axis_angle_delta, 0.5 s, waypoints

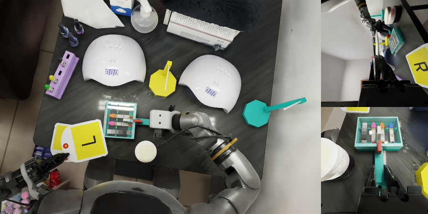R 219 -23 17, -7 65 -76, 99 10 0, 18. L 85 190 117, 62 -79 -1, 6 6 -100, 3. Camera 146 30 859, 15 -9 -99, 17 -98 11

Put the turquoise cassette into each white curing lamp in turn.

right position: -0.3 0.0 -0.2; rotation: -0.41 0.63 0.66 0.4; gripper: 0.0
left position: 0.0 0.0 0.0; rotation: -0.98 0.19 0.07 0.8; gripper: 0.0
